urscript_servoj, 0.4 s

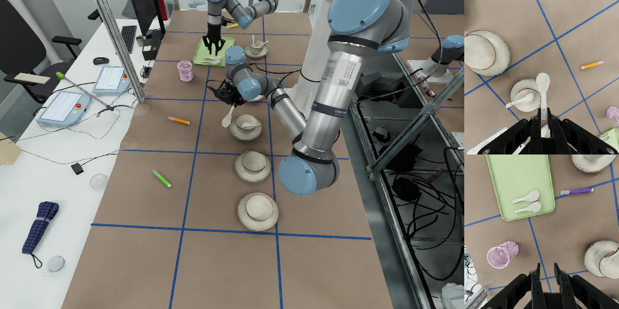R joints 48 -56 101 -93 120 162, 546 -210 197, 9 10 -99, -95 29 -6, 34. L joints -44 -107 -120 -93 -125 -120, 406 250 218, 0 -22 -98, 83 -54 12, 16. Camera 385 1103 1016, 2 -57 -82, -100 -4 0
servoj([0.8368, -0.9855, 1.7655, -1.6210, 2.0999, 2.8322]) # right
rq_move(155) # right
servoj([-0.7686, -1.8633, -2.1020, -1.6265, -2.1818, -2.1019]) # left
rq_move(207) # left

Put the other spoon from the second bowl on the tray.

servoj([0.8222, -0.7775, 1.7131, -1.7705, 2.2687, 2.2288]) # right
rq_move(157) # right
servoj([-0.6704, -2.0367, -1.8441, -2.1170, -2.0615, -1.2940]) # left
rq_move(255) # left
